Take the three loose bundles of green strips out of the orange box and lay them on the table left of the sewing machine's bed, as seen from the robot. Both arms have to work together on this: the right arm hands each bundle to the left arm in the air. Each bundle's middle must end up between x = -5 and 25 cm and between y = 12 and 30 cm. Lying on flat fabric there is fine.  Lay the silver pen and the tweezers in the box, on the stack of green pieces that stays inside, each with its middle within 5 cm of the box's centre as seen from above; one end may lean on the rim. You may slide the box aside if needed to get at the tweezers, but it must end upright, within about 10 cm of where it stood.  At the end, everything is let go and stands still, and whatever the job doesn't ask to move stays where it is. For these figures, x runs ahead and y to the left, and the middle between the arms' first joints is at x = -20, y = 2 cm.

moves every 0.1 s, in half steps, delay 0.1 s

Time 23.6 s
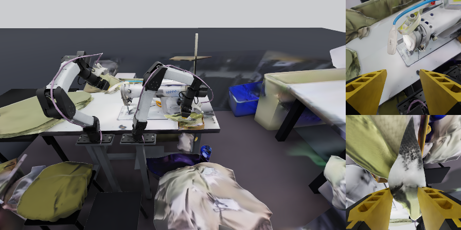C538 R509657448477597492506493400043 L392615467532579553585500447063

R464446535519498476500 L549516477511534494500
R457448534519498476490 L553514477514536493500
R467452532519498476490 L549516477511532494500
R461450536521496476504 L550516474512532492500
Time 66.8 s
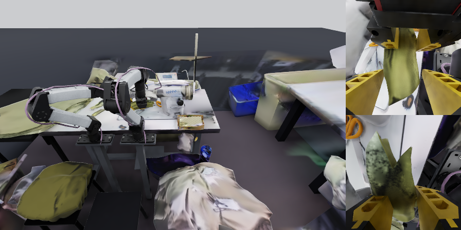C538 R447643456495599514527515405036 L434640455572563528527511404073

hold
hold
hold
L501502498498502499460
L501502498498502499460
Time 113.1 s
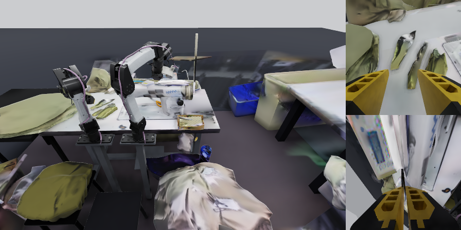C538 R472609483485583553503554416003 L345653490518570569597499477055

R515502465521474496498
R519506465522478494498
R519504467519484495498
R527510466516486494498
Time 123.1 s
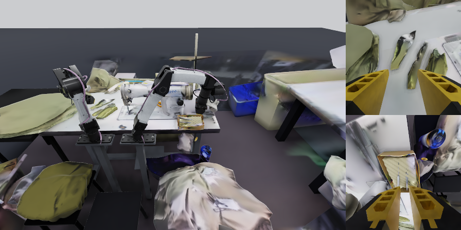C538 R535649447488598514490513401016 L345653490518570569597499477055

done
